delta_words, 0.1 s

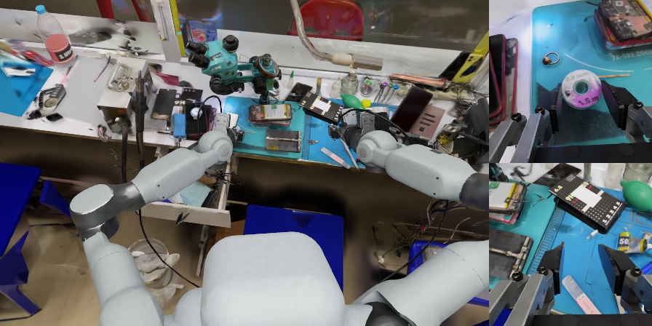R 302 1000 703, -11 70 70, 99 0 15, 38. L -38 1077 738, 15 73 66, 98 -1 -21, 40. Camera 1127, 0 87 49, 100 0 0

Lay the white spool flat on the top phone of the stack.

R open 1 L left 9 up 1 away 2 tipaway 0 close 40
